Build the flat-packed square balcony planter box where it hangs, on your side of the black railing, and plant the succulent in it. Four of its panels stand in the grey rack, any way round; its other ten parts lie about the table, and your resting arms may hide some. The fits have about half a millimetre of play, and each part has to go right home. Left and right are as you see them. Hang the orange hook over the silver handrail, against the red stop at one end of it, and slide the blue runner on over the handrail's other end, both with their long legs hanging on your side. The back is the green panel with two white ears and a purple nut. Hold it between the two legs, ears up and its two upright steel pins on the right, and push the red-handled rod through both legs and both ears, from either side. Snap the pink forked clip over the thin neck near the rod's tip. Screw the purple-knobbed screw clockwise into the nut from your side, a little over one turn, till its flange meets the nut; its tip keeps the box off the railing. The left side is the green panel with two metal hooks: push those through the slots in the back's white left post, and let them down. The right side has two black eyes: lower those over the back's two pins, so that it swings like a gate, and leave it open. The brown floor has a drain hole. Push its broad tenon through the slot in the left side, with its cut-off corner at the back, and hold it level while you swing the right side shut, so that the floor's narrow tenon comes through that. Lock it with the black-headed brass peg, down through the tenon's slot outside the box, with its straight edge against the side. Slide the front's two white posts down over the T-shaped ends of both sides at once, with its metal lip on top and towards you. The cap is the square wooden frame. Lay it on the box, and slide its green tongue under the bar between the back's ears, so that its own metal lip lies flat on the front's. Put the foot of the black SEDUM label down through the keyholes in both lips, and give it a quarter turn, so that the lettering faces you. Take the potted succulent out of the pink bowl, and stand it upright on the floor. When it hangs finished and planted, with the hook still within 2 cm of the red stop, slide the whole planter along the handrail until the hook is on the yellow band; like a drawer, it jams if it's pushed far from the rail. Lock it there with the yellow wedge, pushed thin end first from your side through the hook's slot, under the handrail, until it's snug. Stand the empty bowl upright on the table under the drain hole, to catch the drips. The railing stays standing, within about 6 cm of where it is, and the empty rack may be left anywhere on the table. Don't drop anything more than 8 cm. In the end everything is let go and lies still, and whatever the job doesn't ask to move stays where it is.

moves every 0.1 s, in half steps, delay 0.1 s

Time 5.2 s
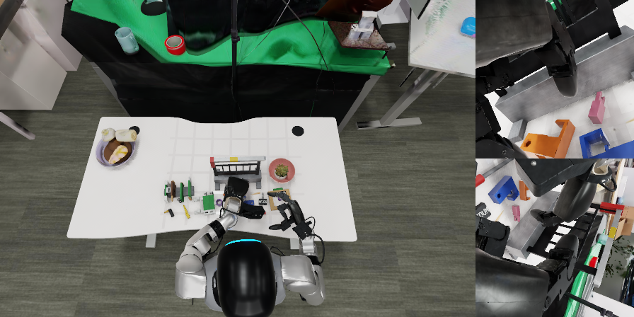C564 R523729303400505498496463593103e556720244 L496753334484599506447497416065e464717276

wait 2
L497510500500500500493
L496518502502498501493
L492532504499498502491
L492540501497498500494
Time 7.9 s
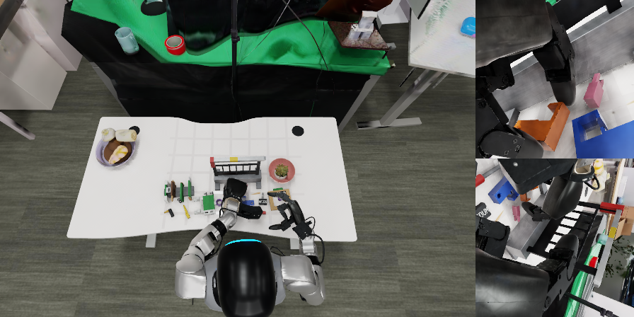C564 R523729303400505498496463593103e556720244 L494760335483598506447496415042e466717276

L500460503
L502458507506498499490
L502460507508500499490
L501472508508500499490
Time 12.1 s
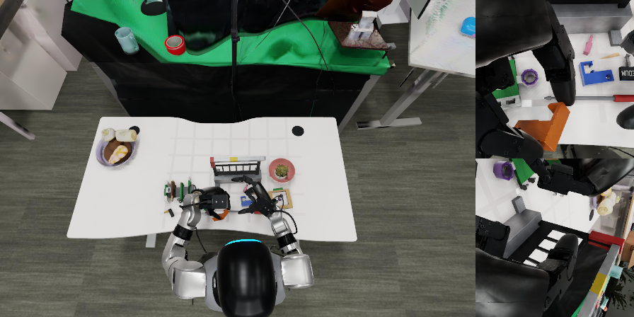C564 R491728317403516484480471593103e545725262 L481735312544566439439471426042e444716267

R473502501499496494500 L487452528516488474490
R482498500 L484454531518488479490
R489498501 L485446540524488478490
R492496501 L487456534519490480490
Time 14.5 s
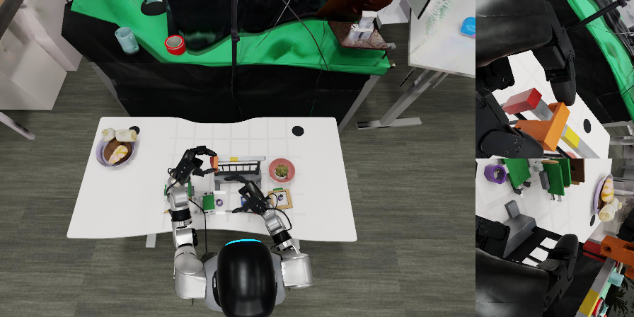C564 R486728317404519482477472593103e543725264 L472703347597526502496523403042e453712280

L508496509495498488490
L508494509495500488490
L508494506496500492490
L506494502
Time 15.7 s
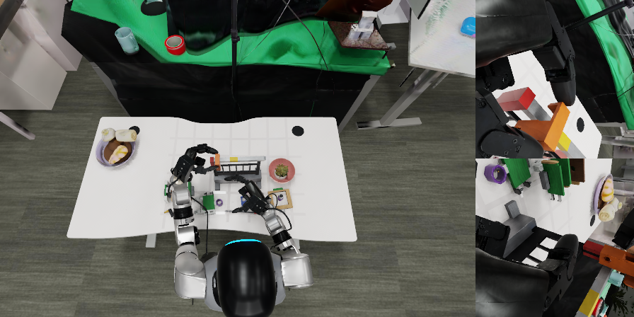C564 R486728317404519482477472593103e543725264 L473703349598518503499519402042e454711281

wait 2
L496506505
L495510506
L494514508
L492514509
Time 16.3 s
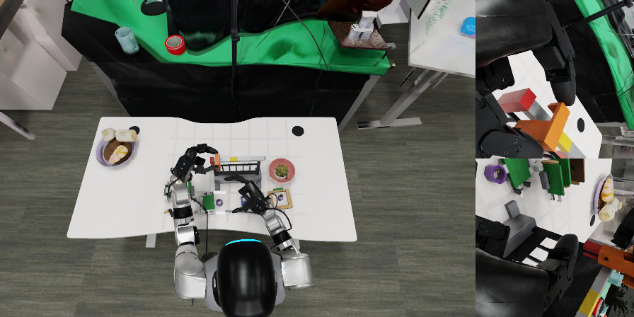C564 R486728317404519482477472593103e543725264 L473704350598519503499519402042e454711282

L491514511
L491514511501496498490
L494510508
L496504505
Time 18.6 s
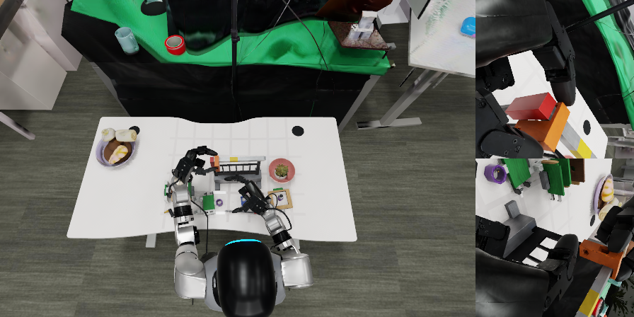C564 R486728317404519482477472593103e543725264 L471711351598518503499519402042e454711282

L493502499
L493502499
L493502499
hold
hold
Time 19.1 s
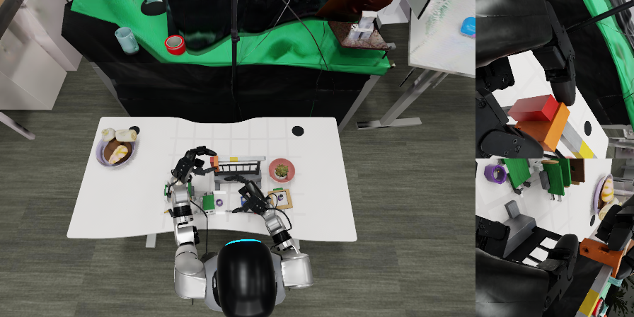C564 R486728317404519482477472593103e543725264 L471711351598518503500519402042e454711281

hold
L500500500500500500515
L500500500500500500515
L500502500500500500511
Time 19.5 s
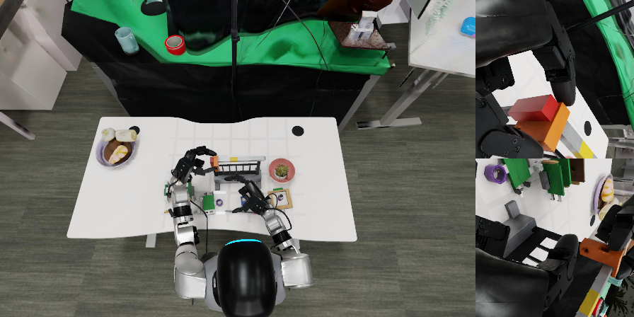C564 R486728317404519482477472593103e543725264 L470711352598519504500519402043e454711281

L504502498498502499508
L507502498498502499506
L507500498500502500506
L504500498500502500505
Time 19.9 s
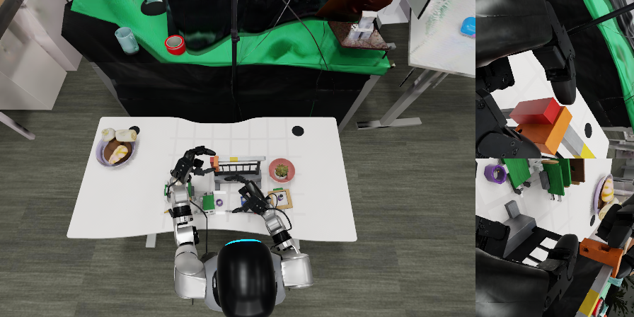C564 R486728317404519482477472593103e543725264 L470712352598518505501519402047e454711281

L503498500500502500505
L503498500500502500505
L503498500500500500505
L502498501500500500505
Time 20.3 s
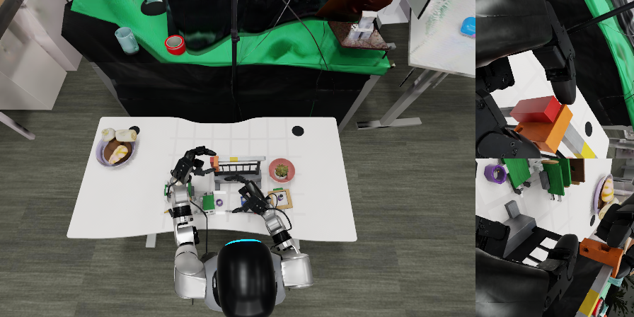C564 R486728317404519482477472593103e543725264 L470712351598518504500518402047e454711281

hold
hold
hold
R502504501498500496495 L492498501
R502508501499500492495 L484496500
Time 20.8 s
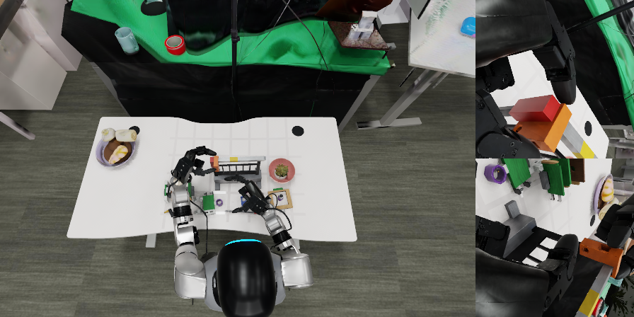C564 R486728317404519482477472593103e543725265 L470712351598518504500518402047e454711281

R507522504498502480491 L473494498
R510530503500502472492 L464492499
R516540508500504463488 L464492499
R521544512499506457492 L470492498
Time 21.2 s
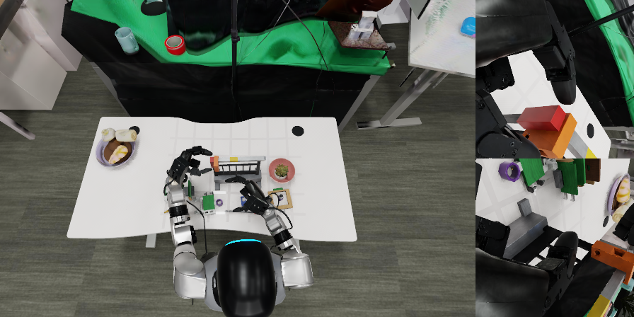C564 R488732318406530482474475593095e544725265 L466711351598519504500518402047e452710282

R526546516498508456489 L482494500
R529544519496512458492 L490494499
R527542520493514458490 L494496501
R526540519492516460493 L496496499
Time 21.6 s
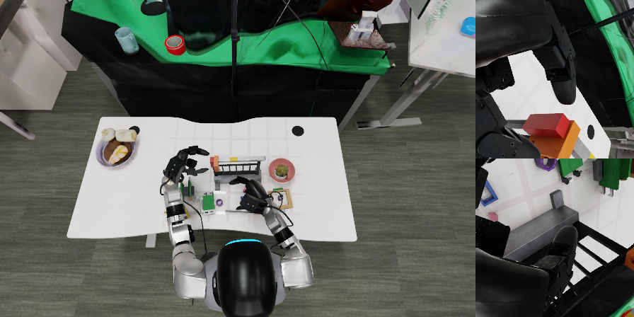C564 R491740320416551485473483595084e546724267 L464711351598519503500518402048e450709282

R526540516493518458490 L496498499
R524538512495518456493 L496498499
R523536506498518456490
R522534502500516456493
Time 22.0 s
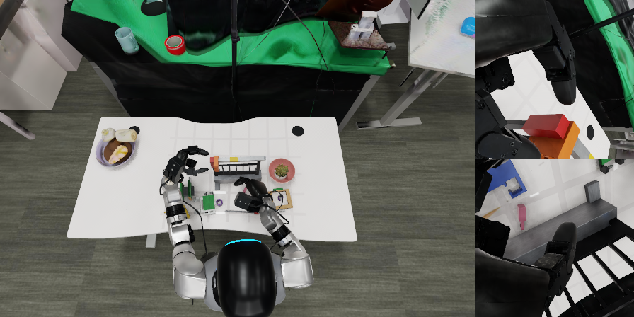C564 R495747322429570490479493598074e545724270 L463710351598518504500518402048e450709282

R524534499502514457489
R524530502504512461492
R523526501502510470495
R520524501502510476500
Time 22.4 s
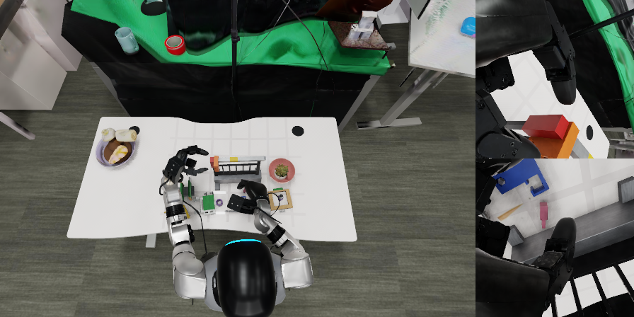C564 R498753322446584494484497599064e543724271 L463710351598518504500518402048e450709282

R519518503501508480500
R517514504501508483500
R517514504501508483500
R516512503502506486500
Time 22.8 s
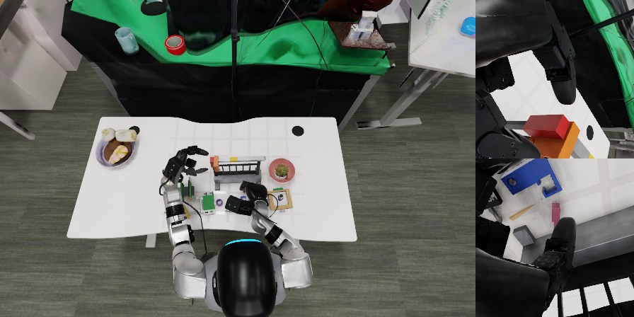C564 R500756322455589496487498599064e542723272 L463710351598518504500518402048e450709282

R514510502502506486500
R516508503500506487500
R513506503501506490500
R510504503502504494500
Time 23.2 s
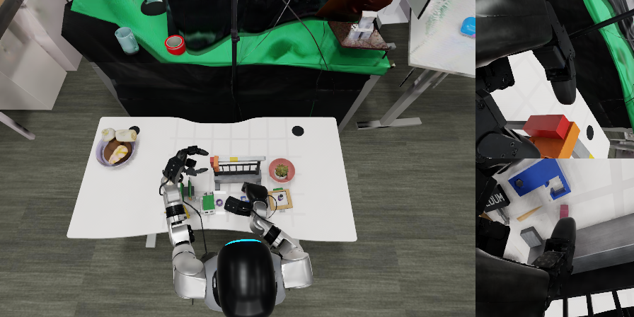C564 R501758322461592496490500599064e542723272 L463710351598518504500518402048e450709282

R506500505
R506500505
R506500502
R506500502
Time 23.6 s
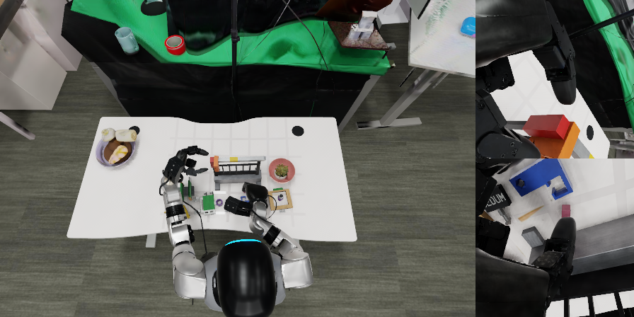C564 R502758322462593497490499600064e541723272 L463710351598518504500518402048e450709282

R506500502
R504500501
hold
hold
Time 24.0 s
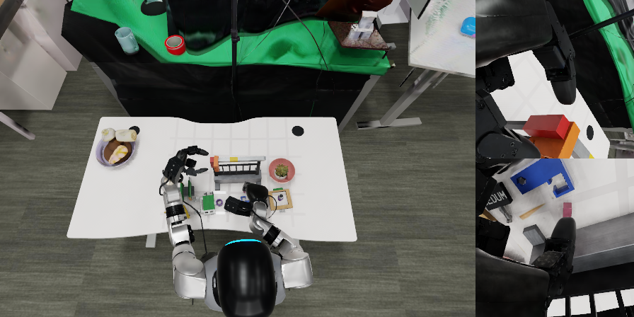C564 R502758322463593498491499600064e541723272 L463710351598518504500518402048e450709282

hold
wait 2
R497510500500500500494
R493520499499498502494
R488532498497498500492
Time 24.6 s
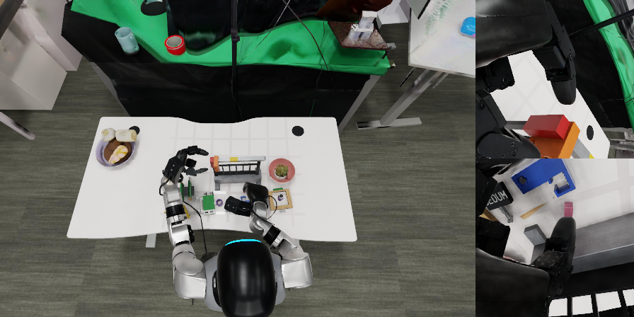C564 R502759322463593498491498600061e541724272 L463710351598518504500518402048e450709282

R485538496496498502494
R487532497
R490526497
R493516496
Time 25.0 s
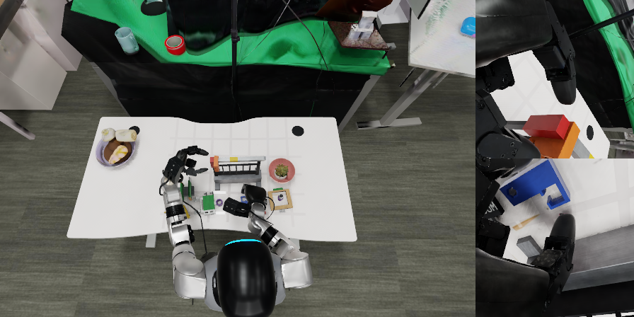C564 R501764322463593497491499600056e539724271 L463710351598518504500518402048e450709282

R493512496
R494508498499498502474
R494506498499498502474
R494502498499498502481
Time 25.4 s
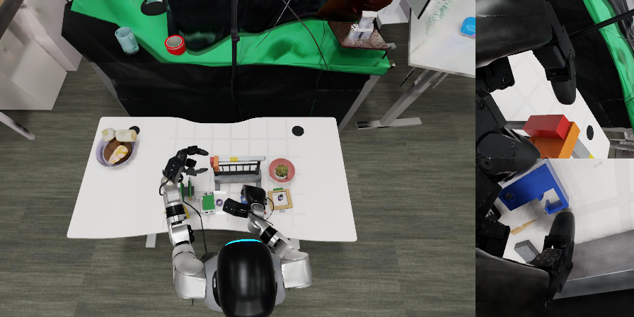C564 R500766322463593497491499600046e538724271 L463710351598518504500518402048e450709282

R494502498499498502490
R494502498499498502490
R494502498499498502490
R495502496
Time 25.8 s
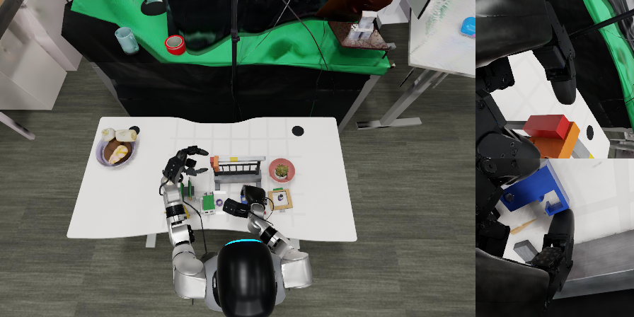C564 R500766322463593498491499600042e538724271 L463710351598518504500518402048e450709282

R495502496
R497502497
R497502497
hold
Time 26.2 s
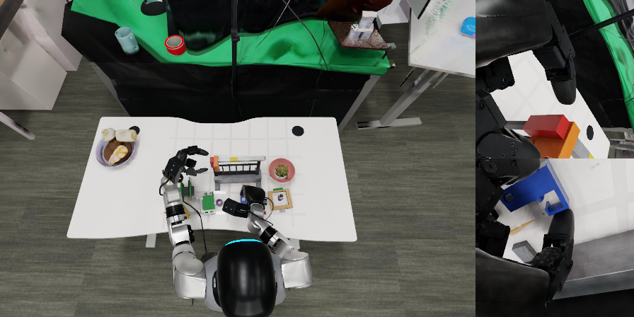C564 R500766322463593497490499600042e538724271 L463710351598518504500518402048e450709282

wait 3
R501494498
R501486498
R501472498
R505460504
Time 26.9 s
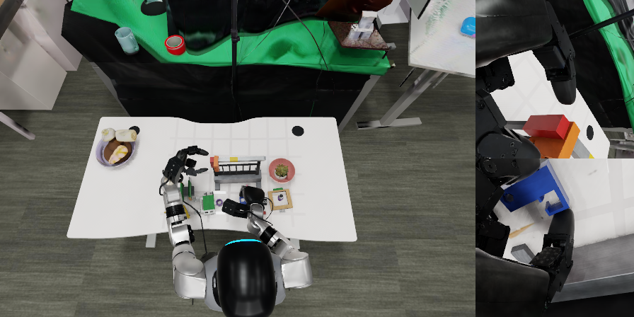C564 R499765321462592494489502599042e538724271 L463710351598518504500518402048e450709282

R505456509506502499490
R504458511507502498490
R504470511508502499490
R504480511508502499490
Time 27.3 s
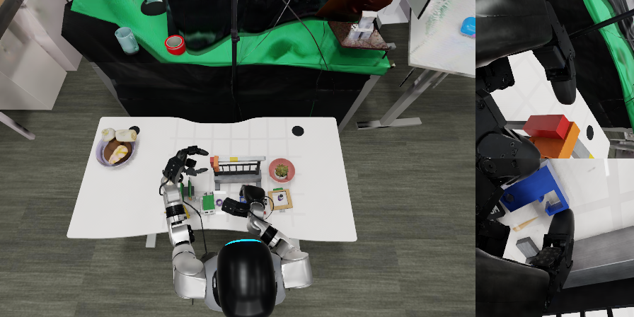C564 R499761320462592493489503599042e539724272 L463710351598518504500518402048e450709282

R504488511507502501490
R505490509506502499490
R505490509506502499490
R505490509506502499490
R505492509
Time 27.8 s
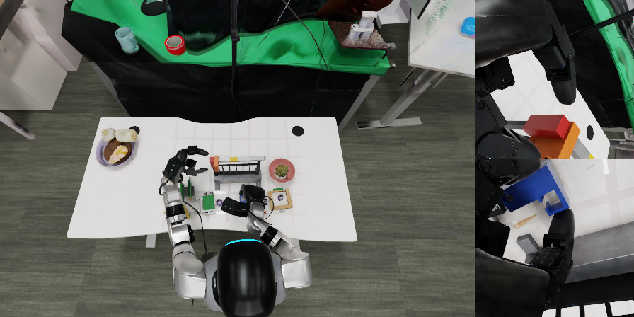C564 R499759320462592495489502599042e539724272 L463710351598518504500518402048e450709282

R504494508
R503496505
R500496503
hold
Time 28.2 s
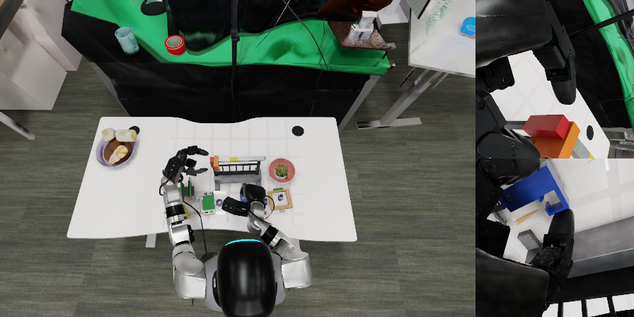C564 R500759321462593496490500600042e540724272 L463710351598518504500518402048e450709282

hold
hold
hold
R505494504499504504490
R512488507498506506490
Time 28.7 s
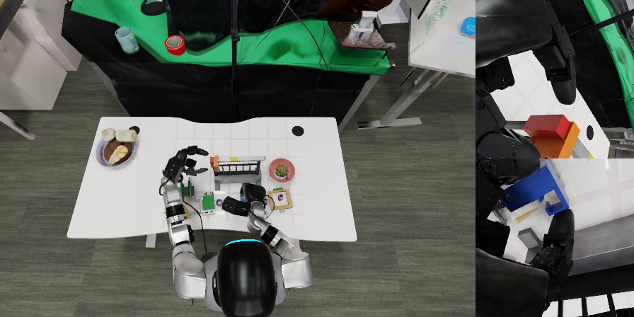C564 R500758322462593497490499600042e540723273 L463710351598518504500518402048e450709282

R524474515496512515490
R533468517495516519490
R542454522495518525490
R549448523495520527490
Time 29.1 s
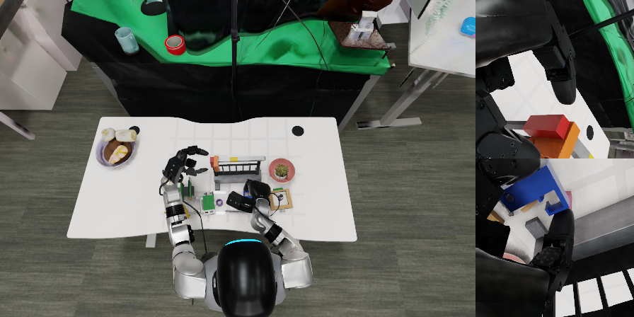C564 R503753325455589499497500600042e542723273 L463710351598518504500518402048e450709282

R549450520495518525490
R548448514499516526490
R552444512502514523490
R555438515505516525490
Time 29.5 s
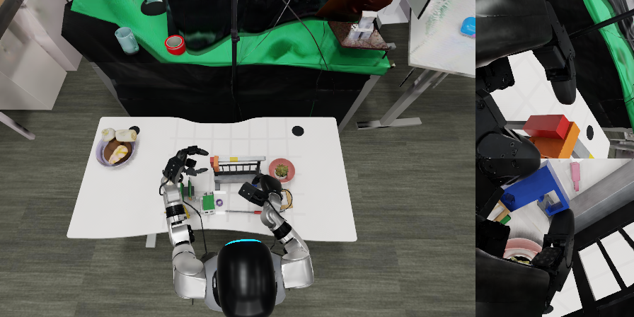C564 R511744328444582503507501600042e547722273 L463710351598518504500518402048e450709282

R536456510503510518490
R536456504504510517490
R541450501507508516490
R553436502510510519490
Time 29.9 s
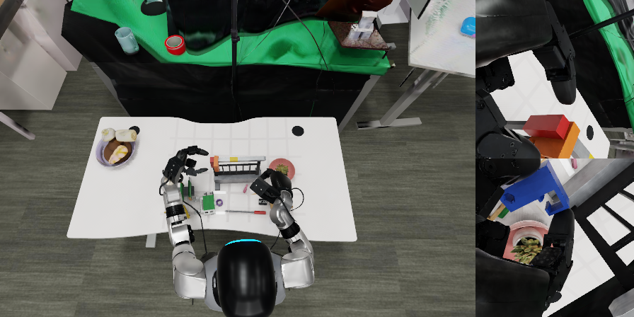C564 R518735330436576510513498599042e551721273 L463710351598518504500518402048e450709282

R537454502506508515490
R533448499508506515490
R532442496513504516490
R539426494519504518490
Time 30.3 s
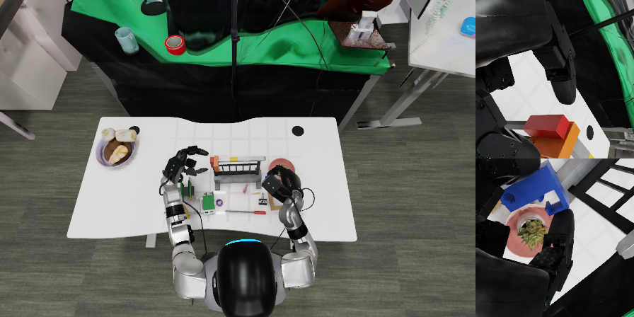C564 R523725331429569517518493598042e554720272 L463710351598518504500518402048e450709282

R528450495513502513490
R516446493514498514490
R509438489518494515490
R507436488520494517490
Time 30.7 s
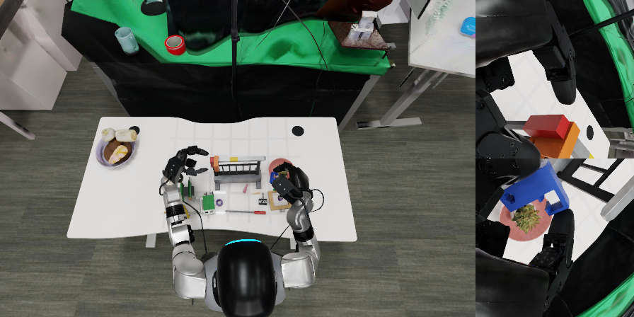C564 R527715330424560524519486597042e556720272 L463710351598518504500518402048e450709282

R491434489523488519490
R474432491525484521490
R475450492518486515490
R465458492516482516490
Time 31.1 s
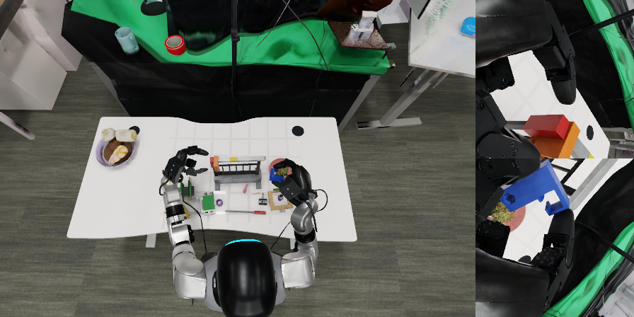C564 R525703329416547527516474595042e554720273 L463710351598518504500518402048e450709282

R450462492514476517490
R454468493511478515490
R448474490511478515490
R437476489510474516490
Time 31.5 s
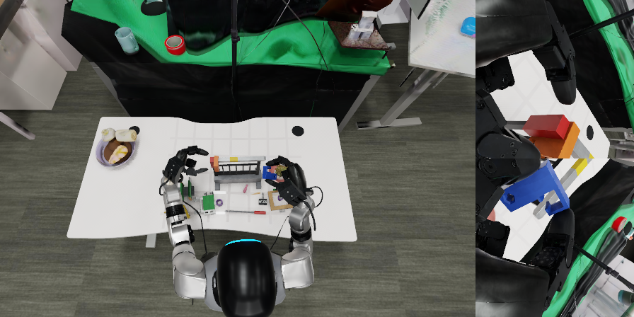C564 R519696328410537522509466594042e550720276 L463710351598518504500518402048e450709282

R442480488508476515490
R439486486507474514490 L500494497504500501500
R432492482503470518490 L498486493506500502500
R439494486503474515490 L497486495506500502500
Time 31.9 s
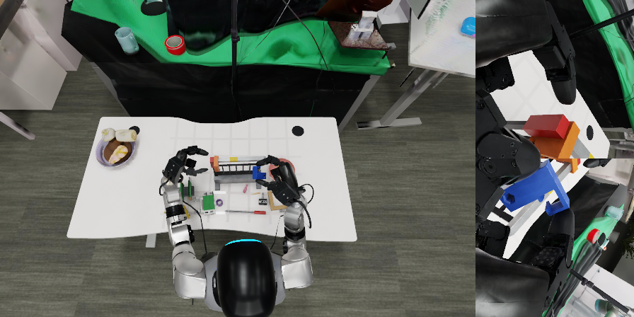C564 R509692325404526512501461592042e544721277 L463710351598519504500519402048e450710281

R444502479497474519490 L498470480512504502500
R442512473492472522490 L500458466518506500500
R462524468487474525490 L510444448523512498500
R489534470484482523490 L516442440519514495500
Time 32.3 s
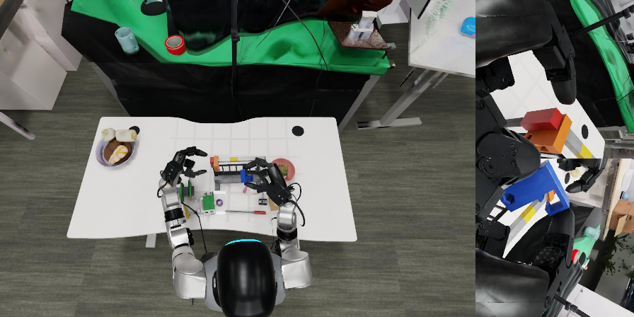C564 R501692322401514499493462592042e538723274 L463705347598520503498526404048e449711279

R509536474482488521490 L521444437515518494500
R531534479483494517490 L520444436509518489500
R551532483484500513490 L518444434504518485500
R567532483485504511490 L517444433498518483500
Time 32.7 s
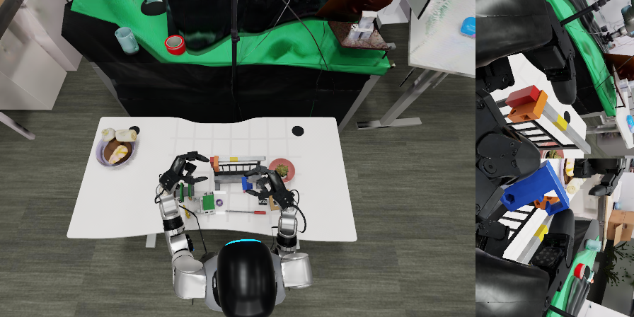C564 R504697318400503495494471596042e537725267 L466695336599516495489535407048e449714274

R544520488491502508490 L512462455499512489500
R547512490496502505490 L511466465496512486500
R559510492497502503490 L511466468494514482500
R577516492496504502490 L515456463492516478500
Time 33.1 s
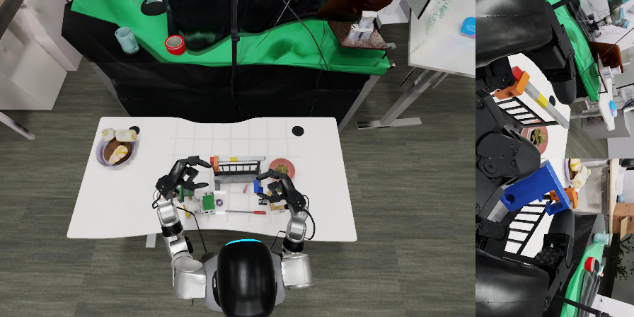C564 R514701317400500499499476597042e540726262 L469688329599508487484536408048e448715273

R553510492 L512468473493512484500
R555506499499502502490 L527490486496512483500
R563502506502502501490 L542512493495512481500
R581502513503506500490 L556520495495516478500
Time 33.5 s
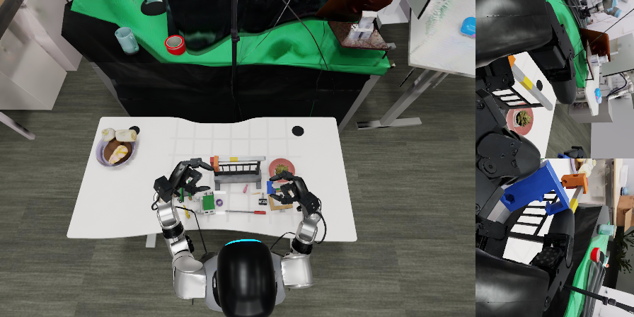C564 R525702317400501503502477597042e545726261 L473684325598497479481535408048e450715273

R556500508 L539518496496510486500
R554502516501504506490 L545526493496512489500
R556504526501504508490 L553542490493512489500
R570506538501506511490 L568552484493514486500
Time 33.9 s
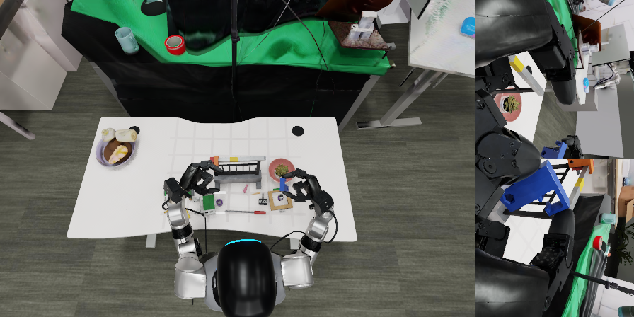C564 R535702320400501507506476597042e550724263 L480687324595488473479536409048e456719271

R550506524502504510490 L549536491496508492500
R537514531497502516490 L548534486497510495500
R517510520498500512490e500496518 L532524490496506499500e511508483
R508504512498498509490e500496513 L523518491496506499500e499504486
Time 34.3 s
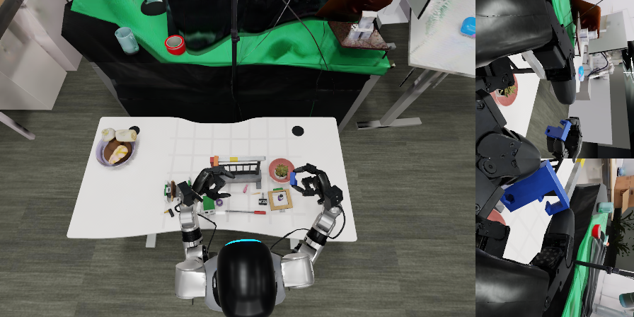C564 R544704326401496511511477597042e552722268 L489694322593482468476536410048e462722267

R515510520498500512490 L534524487497508497500
R513508519498500512490e503494515 L530520486497508495500e504506483
R510506513499500507490e505496509 L523514491495506496500e500504487
R516510521497500510490 L533520486495508496500
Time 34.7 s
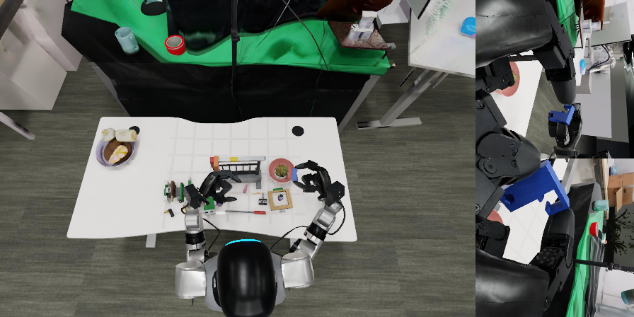C564 R545705329401490511513479597042e552721271 L493697320592481466474535410048e463723264

R512508520499498510490 L530520486495506496500
R510506513498498509490e505494512 L525516489497506495500e505504488
Re502498501 L510508498e490500497
R493504518498496512490 L530520486496506499500
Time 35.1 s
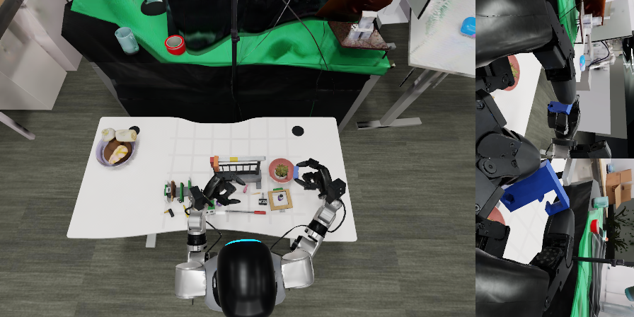C564 R547707332402487512515482597042e552720273 L496699319591480464472534410048e463723263

R492504516497496510490e498494514 L528516485496506499500e500504487
R486514530494492516490 L546528476494508498500
R490510518497494510490e500492516 L531522484496506499500e503504487
R494506510498496509490e502494510 L523514488497504497500e496502492
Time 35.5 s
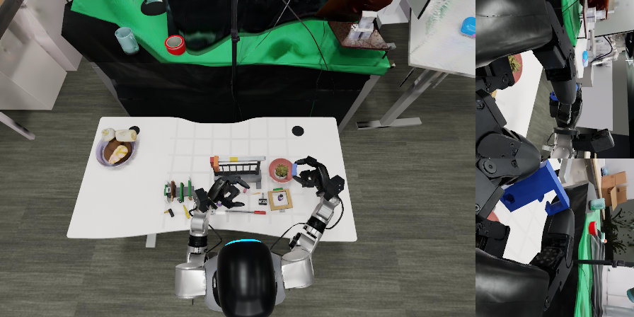C564 R546708336402481511514485598042e551720276 L501702316590479462469533411048e462723261

R492508516497494510490 L534520484497506500500
R490506518497494510490 L531516484496506499500
R494504513498496509490e500494513 L524512486497506497500e504502493
R479504516497492510490 L532526496494500508500
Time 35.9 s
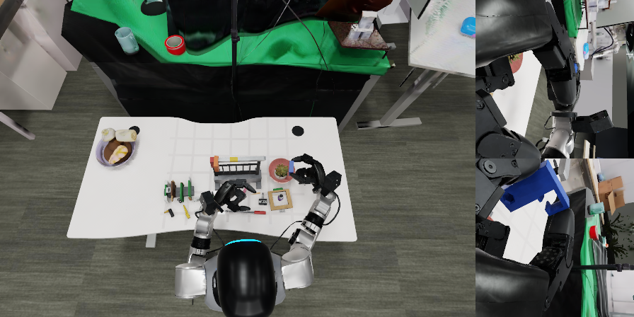C564 R544710339403476510512489599042e551718279 L505704314589479459467532411048e462724259

R480500515498492509490e494492516 L529524496495500506500e501500498
R465508526493488515490 L548536496493500512500
R476506516494490510490e496490517 L534528497495500509500e502500501
R471508520494490513490 L539530496495500512500
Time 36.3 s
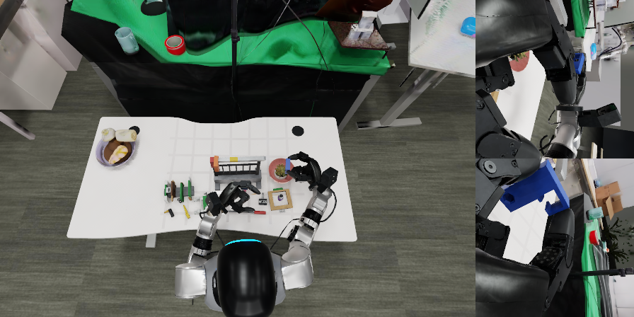C564 R541711342404471507509493599042e550717282 L510708314590482460466528410048e462724259

R462506520493486512490 L533534517495492519500
R469502518497490510490e493486520 L524526518494492516500e505498512
R462504518494486510490 L521534531490486521500
R474502509496490507490 L515526520493490515500
